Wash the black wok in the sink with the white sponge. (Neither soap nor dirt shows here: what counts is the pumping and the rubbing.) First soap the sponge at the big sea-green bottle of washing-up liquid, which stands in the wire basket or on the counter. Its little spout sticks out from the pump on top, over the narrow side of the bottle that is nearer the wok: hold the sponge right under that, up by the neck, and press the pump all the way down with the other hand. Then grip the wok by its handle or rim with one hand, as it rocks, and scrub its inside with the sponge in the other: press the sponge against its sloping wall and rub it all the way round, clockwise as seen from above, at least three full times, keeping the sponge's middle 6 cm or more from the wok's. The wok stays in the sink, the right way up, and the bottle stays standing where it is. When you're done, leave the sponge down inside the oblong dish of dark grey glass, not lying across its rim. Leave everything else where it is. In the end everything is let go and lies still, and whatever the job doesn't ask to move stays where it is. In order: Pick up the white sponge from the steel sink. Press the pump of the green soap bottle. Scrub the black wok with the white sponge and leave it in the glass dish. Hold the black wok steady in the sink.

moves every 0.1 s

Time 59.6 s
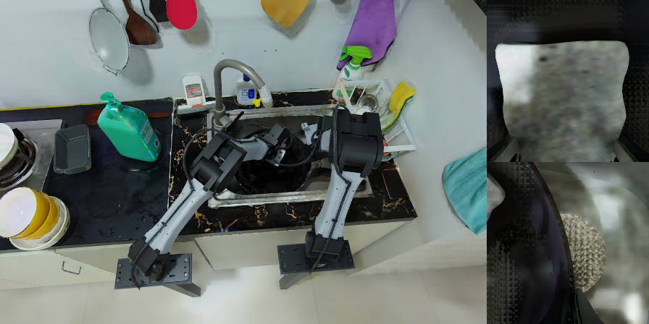C561 R560731390494590543597495524006 L531746399525585547588501452057

L585513413461481440490
L552514391455501453490
R498500500 L531516370452518465490
R498500500 L498523363456537490490
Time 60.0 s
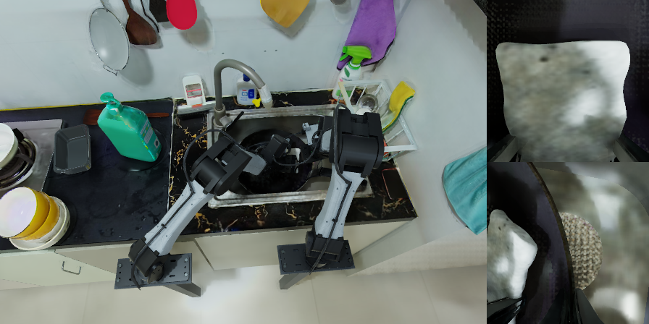C561 R560731389495590543597495523006 L545744384562571533578450463057

R498500500 L470525368461548509490
R498500500 L435527391469554531490
R498500500 L405529418478555546490
R498500500 L389530462493544557490
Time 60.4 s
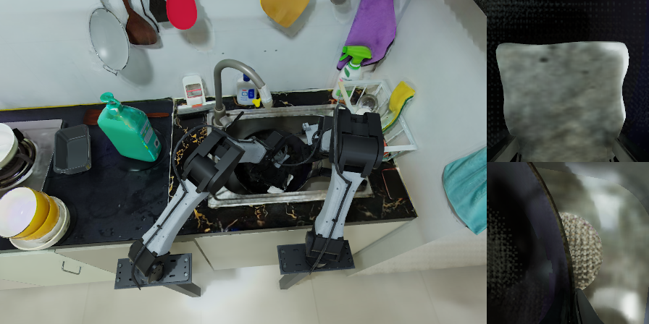C561 R560731389495590543597495523006 L528743361536592483574461446056

R498500500 L382532496507535564490
L391532530522521560490
L394529554532510556490
L414521566532505543490
